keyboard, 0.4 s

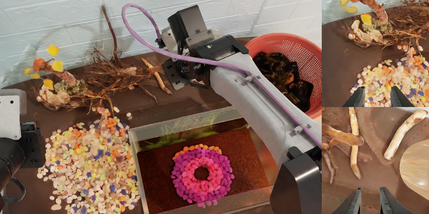R 44 623 358, -18 89 42, 86 -6 51, 16. L -247 518 172, -3 72 69, 100 0 5, 21. Camera 754, 0 92 38, 100 0 0

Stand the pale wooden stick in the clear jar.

R> a11 f33 s1 k2 q5 l2 x1
